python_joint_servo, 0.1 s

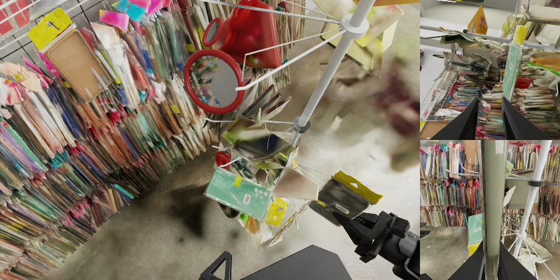R joints 37 20 8 -106 -7 13 -17, 222 -162 713, 87 47 -13, 47 -88 0, 10. L joints -13 -16 -30 60 -66 49 34, 243 87 605, 67 -74 7, -6 -15 -99, 28. Camera 186 153 1380, 41 -17 -90, -39 -92 0
right.servo_j([0.647, 0.353, 0.137, -1.857, -0.116, 0.225, -0.291])
right.gripper.move(0.010)
left.servo_j([-0.228, -0.274, -0.517, 1.039, -1.148, 0.852, 0.598])
left.gripper.move(0.028)

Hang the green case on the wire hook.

right.gripper.move(0.000)
left.servo_j([-0.181, -0.191, -0.519, 0.905, -1.279, 0.929, 0.534])
